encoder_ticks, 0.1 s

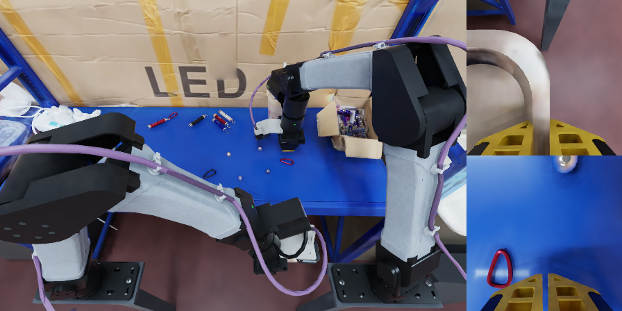R joints 24 121 90 -60 0 -66, 359 -153 24, -2 -1 -100, 100 0 -2, 0. L joints -79 115 62 -14 8 11, 54 -105 -27, -7 -40 -91, -100 4 6, 5. Camera -89 -7 542, 63 2 -78, 1 -100 -2
2322,3427,3069,1369,2051,1296,0,1144,3356,2754,1885,2140,2171,5

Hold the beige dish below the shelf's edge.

2322,3431,3040,1410,2051,1296,0,1159,3373,2768,1952,2111,2165,0
